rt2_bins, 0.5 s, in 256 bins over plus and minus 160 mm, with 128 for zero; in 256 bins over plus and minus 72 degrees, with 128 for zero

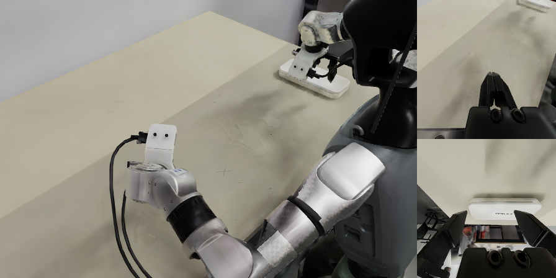R 304 -352 80, -1 -38 -93, 100 0 -1, 81. L 304 189 111, 44 -65 -62, -83 -56 1, 0. Camera -132 557 677, 51 -56 -65, -74 -68 0

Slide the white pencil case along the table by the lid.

1 128 128 128 128 128 128 1 128 128 128 128 128 128 255
